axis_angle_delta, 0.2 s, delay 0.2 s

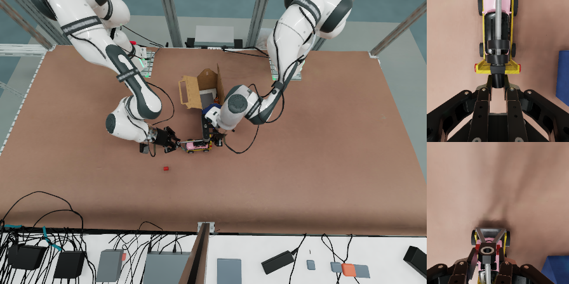R 567 -159 95, -7 50 -86, -99 -14 0, 32. L 544 33 103, 2 -22 -97, -99 -13 1, 20. Camera 839 28 932, -32 0 -95, -2 100 1

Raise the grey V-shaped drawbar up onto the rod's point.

right position: -0.1 1.1 0.3; rotation: 0.92 0.03 -0.38 1.5; gripper: 0.0
left position: 0.0 0.0 0.0; gripper: 0.0
